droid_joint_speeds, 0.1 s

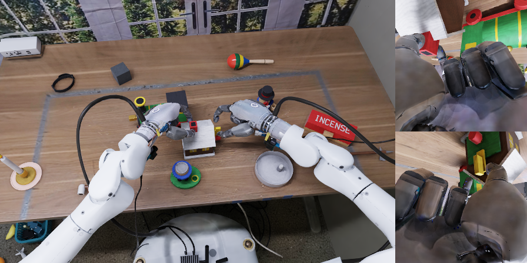R joints -63 -49 -17 -105 -25 15 5, 498 -134 98, 13 58 -80, -98 -5 -19, 33, tips -46 -148 227, -42 -189 227, -17 -148 123, 4 -150 118, 19 -160 112. L joints 47 36 40 -123 34 30 -20, 498 -51 123, 2 -50 -87, 100 8 -2, 20, tips -66 145 222, -67 175 223, -34 144 125, -13 145 122, 3 153 113. Camera 44 12 879, 50 -9 -86, -17 -98 0

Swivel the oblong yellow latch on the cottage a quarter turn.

[0.18, 0.00, -0.07, 0.18, 0.08, 0.17, 0.14, 0.63, 0.000, 0.000, 0.000, 0.000, 0.000, 0.000, 0.000, 0.000, 0.000, 0.000, 0.000, 0.000, 0.000, 0.000, 0.000, 0.00, 0.00, 0.00, 0.00, 0.00, 0.00, 0.00, 1.00, 0.000, 0.000, 0.000, 0.000, 0.000, 0.000, 0.000, 0.000, 0.000, 0.000, 0.000, 0.000, 0.000, 0.000, 0.000]
